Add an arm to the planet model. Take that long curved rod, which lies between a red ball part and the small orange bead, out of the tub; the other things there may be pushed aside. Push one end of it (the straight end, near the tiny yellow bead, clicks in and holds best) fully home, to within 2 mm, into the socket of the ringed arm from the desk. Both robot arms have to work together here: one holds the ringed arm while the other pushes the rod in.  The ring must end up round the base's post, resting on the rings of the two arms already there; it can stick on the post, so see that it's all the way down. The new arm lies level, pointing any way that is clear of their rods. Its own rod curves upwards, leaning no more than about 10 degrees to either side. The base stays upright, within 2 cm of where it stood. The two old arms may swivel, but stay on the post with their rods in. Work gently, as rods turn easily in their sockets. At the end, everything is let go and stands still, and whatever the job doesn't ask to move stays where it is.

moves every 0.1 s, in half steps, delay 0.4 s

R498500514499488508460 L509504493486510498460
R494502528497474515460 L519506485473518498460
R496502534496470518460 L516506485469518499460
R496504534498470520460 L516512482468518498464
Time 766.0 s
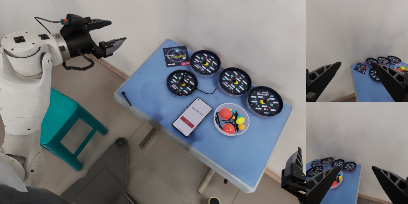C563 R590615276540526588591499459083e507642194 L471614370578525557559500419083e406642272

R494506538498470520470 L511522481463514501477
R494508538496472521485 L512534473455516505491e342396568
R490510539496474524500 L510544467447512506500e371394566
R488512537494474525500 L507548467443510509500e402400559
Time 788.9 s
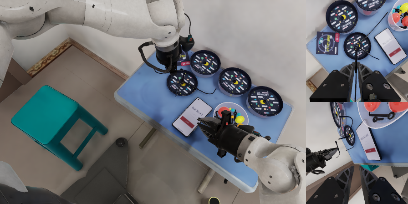C563 R533649311443552564505580440016e558607193 L515652359516599503519500402004e438559331

L498506504
L500508500
L499512498e519486488
L497514500e523482487
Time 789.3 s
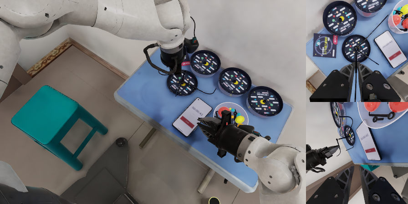C563 R533649311443552564505580440016e558607193 L518654359515599502520499402004e443557329

L495510504
L496508501
L496508501
L494508499
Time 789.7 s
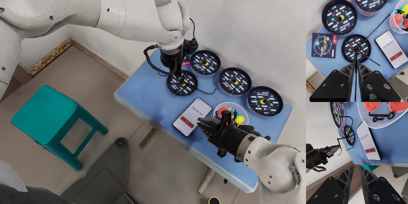C563 R533649311443552564505580440016e558607193 L518656359516599502520499402004e445556328

L494508499
L494506499
L494506499
L494506499
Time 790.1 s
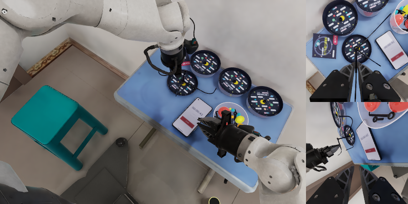C563 R533649311443552564505580440016e558607193 L518656360516599503520499402004e446555327

L496506498
L496506498
L496506498
L503496500
L503494500
L503496500
L503496500
hold
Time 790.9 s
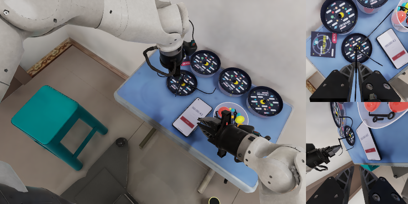C563 R533649311443552564505580440016e558607193 L517658359515599502520499402004e447556327

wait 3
L500504500499500506496
L500506500499500511496
L500508500499500508496
L498504504e512496493
L497504502e506494495
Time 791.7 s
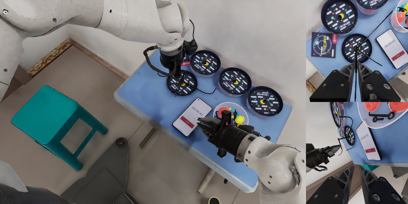C563 R533649311443552564505580440016e558607193 L518657359515599503520499402004e447556327

hold
hold
hold
L500508500
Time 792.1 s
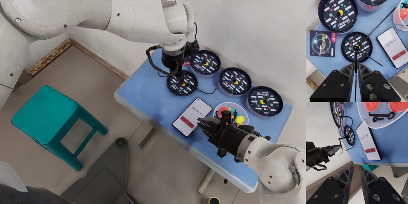C563 R533649311443552564505580440016e558607193 L517658359510599502520500402004e450557325

L500516500
L499526498
L499530498e517506492
L497520500e519498488
L497516500
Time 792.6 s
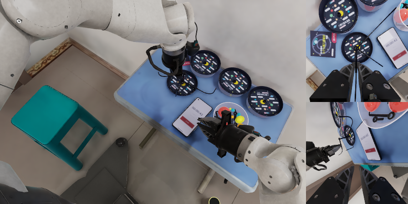C563 R533649311443552564505580440016e558607193 L518658359510599502520500402004e451557325

L500514503
L500520500
L497514500
L498510501e514498492
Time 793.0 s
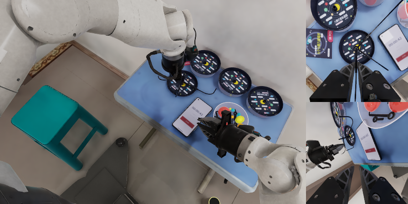C563 R533649311443552564505580440016e558607193 L518663359510599501520499402004e454558324

L498512501e515498490
L498512501
L498508501
L499510498
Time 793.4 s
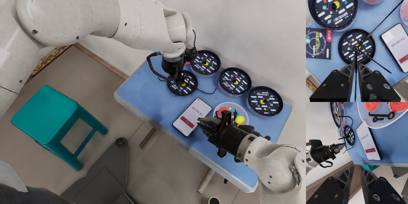C563 R533649311443552564505580440016e558607193 L518666359510599502520499402004e454560324

L500510500
L499508498
L499504498e508496494
L499504498e508496494
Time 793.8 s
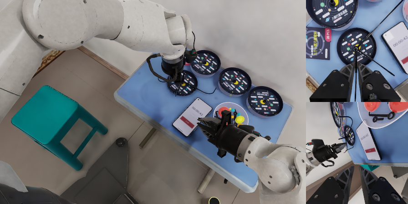C563 R533649311443552564505580440016e558607193 L518667359510599502520500402004e456560322

L496504498
L496504498
L498504497
L499504498
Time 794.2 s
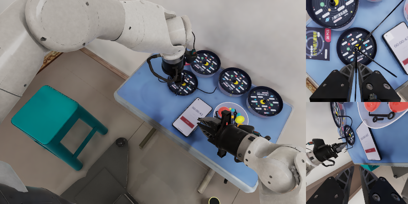C563 R533649311443552564505580440016e558607193 L518668360510599502520500402004e457560322

L497504500
L497502500
hold
hold
hold
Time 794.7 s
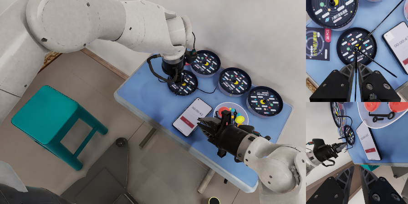C563 R533649311443552564505580440016e558607193 L518668360510599502520500402004e457560322

L499502498500500500514
L499502498500500500510
L503498500500500500507
L505494503
L505496503
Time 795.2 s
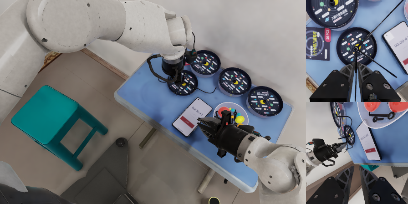C563 R533649311443552564505580440016e558607193 L518668360510599502520500402005e457560322

L504496502
L503484500
L503474500
L501452502
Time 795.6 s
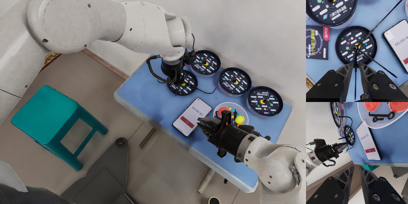C563 R533649311443552564505580440016e558607193 L517669359510600502520500402014e457560322

L499438498
L501426502
L502428499
L500436500
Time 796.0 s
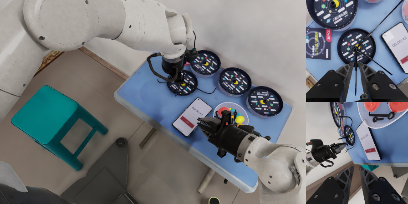C563 R533649311443552564505580440016e558607193 L518666359510599502520500402014e457558322

L500446500
L499470498e502474486
L500490500e507486489
hold
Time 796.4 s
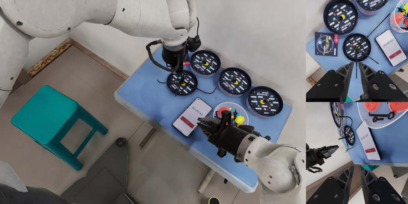C563 R533649311443552564505580440016e558607193 L518651359510599502520500402014e455549320

hold
hold
hold
hold
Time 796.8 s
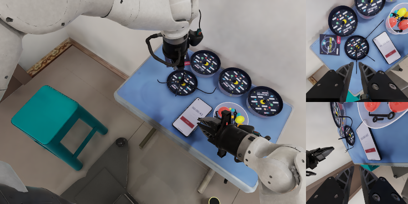C563 R533649311443552564505580440016e558607193 L518646359510599502520500402014e455545318

hold
hold
hold
hold
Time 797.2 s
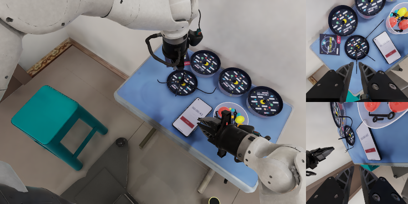C563 R533649311443552564505580440016e558607193 L518646359510599502520500402014e455545318

hold
hold
hold
hold
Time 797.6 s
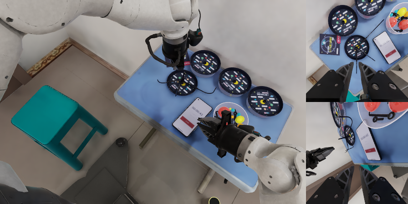C563 R533649311443552564505580440016e558607193 L518646359510600502520500402014e455545318

hold
hold
hold
hold
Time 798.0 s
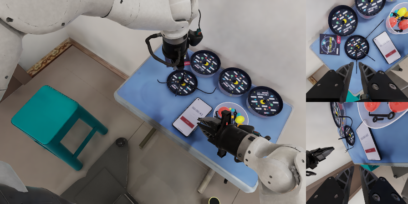C563 R533649311443552564505580440016e558607193 L518646359510599502520500402014e455545318

done
